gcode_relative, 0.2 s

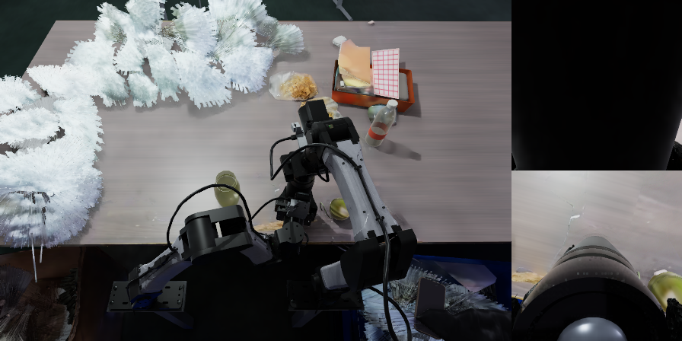R 275 -186 217, 27 7 -96, 23 -97 0, 93. L 276 -185 96, 98 -21 -1, -21 -98 -1, 74. Camera -171 -45 912, 54 -1 -84, -1 -100 1

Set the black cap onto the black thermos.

T1 G91 G1 X0.8 Y0.7 Z-0.6 A-2.0 B0.7 C10.3 S94.0
T2 G91 G1 X0.0 Y0.0 Z0.0 A0.0 B0.0 C0.0 S33.1
